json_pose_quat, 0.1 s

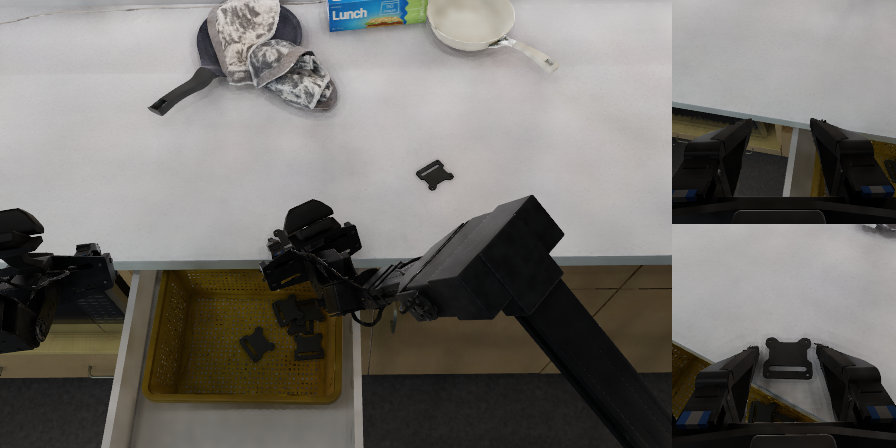R 450 96 13, 76 39 -52, 45 -89 0, 60. L 369 388 113, 78 12 -62, 16 -99 0, 59. Camera -15 15 845, 50 1 -87, -1 -100 -2
{"right": {"position": [0.450, 0.096, 0.013], "rotation": [0.113, -0.849, -0.205, -0.475], "gripper": 0.060}, "left": {"position": [0.369, 0.388, 0.113], "rotation": [0.034, -0.896, -0.074, -0.437], "gripper": 0.059}}

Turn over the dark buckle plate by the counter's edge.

{"right": {"position": [0.449, 0.095, 0.007], "rotation": [0.110, -0.850, -0.210, -0.470], "gripper": 0.061}, "left": {"position": [0.369, 0.388, 0.114]}}
